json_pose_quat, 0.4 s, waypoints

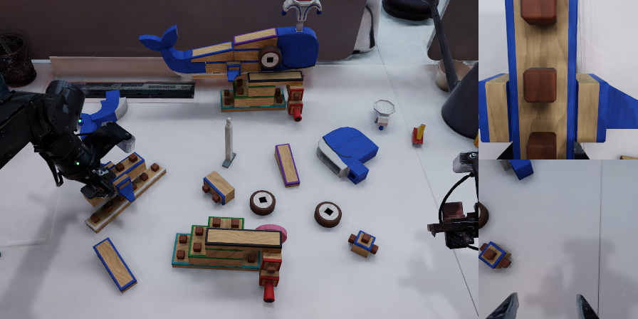R 343 -335 167, 57 5 -82, 10 -99 0, 40. L 470 262 64, 17 -16 -97, -67 -74 1, 31. Camera 6 2 707, 64 0 -77, 1 -100 1
{"right": {"position": [0.343, -0.335, 0.167], "rotation": [0.013, -0.952, -0.049, -0.301], "gripper": 0.040}, "left": {"position": [0.470, 0.262, 0.064], "rotation": [0.046, 0.927, -0.355, 0.111], "gripper": 0.031}}

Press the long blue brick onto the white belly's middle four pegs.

{"right": {"position": [0.343, -0.336, 0.168], "rotation": [0.017, -0.953, -0.049, -0.300], "gripper": 0.039}, "left": {"position": [0.467, 0.246, 0.065], "rotation": [0.041, 0.940, -0.315, 0.121], "gripper": 0.018}}
